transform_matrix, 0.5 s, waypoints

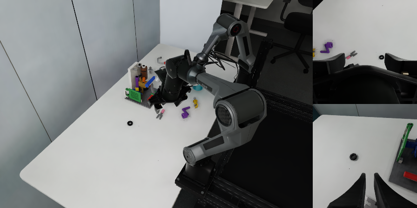R 331 57 92, 63 44 -64, 44 -88 -17, 14. L 185 189 237, 22 -13 -97, 53 85 0, 77. Camera -106 758 851, 37 -63 -69, -86 -51 0
right matrix: 0.643 0.439 0.627 0.331 0.173 -0.881 0.440 0.057 0.746 -0.175 -0.643 0.092; gripper: 0.014
left matrix: -0.819 0.531 0.217 0.185 0.514 0.847 -0.133 0.189 -0.254 0.002 -0.967 0.237; gripper: 0.077

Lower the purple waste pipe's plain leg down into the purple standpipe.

right matrix: 0.671 0.694 0.260 0.259 0.583 -0.711 0.394 0.024 0.458 -0.113 -0.882 0.080; gripper: 0.022
left matrix: -0.819 0.531 0.217 0.185 0.514 0.847 -0.134 0.189 -0.255 0.002 -0.967 0.237
